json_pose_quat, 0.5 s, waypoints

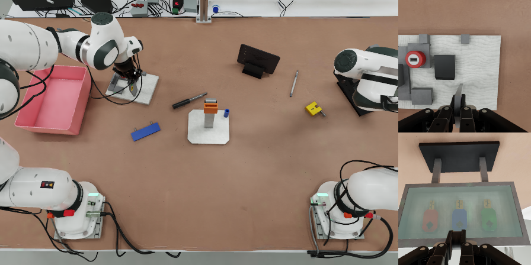R 467 -684 233, 29 -76 -58, 93 36 -1, 15. L 516 338 104, 0 -1 -100, -23 -97 1, 8. Camera -96 30 1036, 36 0 -93, 0 -100 0
{"right": {"position": [0.467, -0.684, 0.233], "rotation": [0.377, 0.502, 0.733, -0.263], "gripper": 0.015}, "left": {"position": [0.516, 0.338, 0.104], "rotation": [0.005, 0.993, -0.118, -0.002], "gripper": 0.008}}

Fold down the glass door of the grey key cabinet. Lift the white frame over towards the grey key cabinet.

{"right": {"position": [0.451, -0.642, 0.207], "gripper": 0.000}, "left": {"position": [0.503, 0.337, 0.147], "rotation": [0.005, 0.992, -0.126, -0.002], "gripper": 0.000}}
